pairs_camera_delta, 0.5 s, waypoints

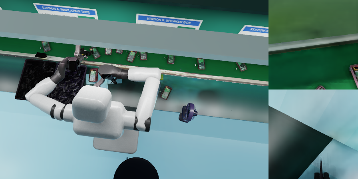R -165 -73 1360, 9 16 98, -60 -78 18, 6. L -373 -316 1347, 18 -57 80, 97 22 -6, 70. Camera 1336, -1 -23 -97

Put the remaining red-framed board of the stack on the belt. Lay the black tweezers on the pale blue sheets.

R: position x=-4 y=+3 z=+15 rotation rx=-0.1 ry=+0.1 rz=-0.2 grip=-6 | L: position x=+0 y=+0 z=+0 rotation rx=+0.0 ry=-0.1 rz=+0.0 grip=+1
